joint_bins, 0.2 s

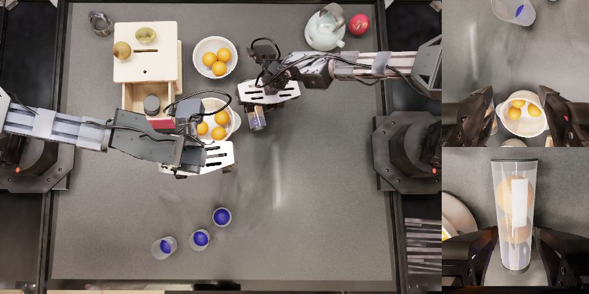R joints -22 15 26 19 39 43, 107 -80 26, -13 23 -96, 18 -95 -25, 42. L joints -10 7 9 7 60 -107, -53 28 150, 4 -26 -96, -9 96 -26, 61. Camera -155 9 943, 18 0 -98, 0 -100 0

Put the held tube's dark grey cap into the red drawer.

128 127 129 129 127 127 0 128 128 128 128 128 128 247
